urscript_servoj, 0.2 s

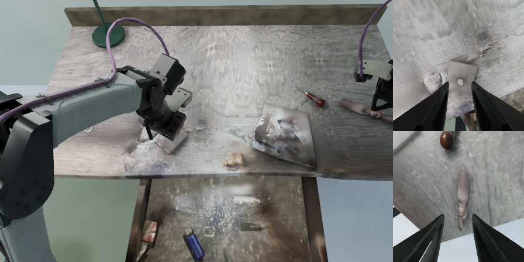R joints -8 139 128 -78 -5 -71, 470 -398 75, 1 8 -100, 90 -44 -2, 47. L joints -28 118 85 -45 -1 0, 384 149 51, 20 -9 -98, -46 -89 -1, 39. Camera 19 29 672, 50 7 -86, 5 -100 -5
servoj([-0.1317, 2.4318, 2.2283, -1.3665, -0.0805, -1.2397]) # right
rq_move(122) # right
servoj([-0.4889, 2.0510, 1.4775, -0.7772, -0.0136, -0.0081]) # left
rq_move(144) # left

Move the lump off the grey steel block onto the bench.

servoj([-0.1320, 2.4136, 2.2277, -1.3638, -0.0823, -1.2409]) # right
rq_move(119) # right
servoj([-0.4900, 2.0607, 1.4753, -0.7813, -0.0091, -0.0036]) # left
rq_move(147) # left
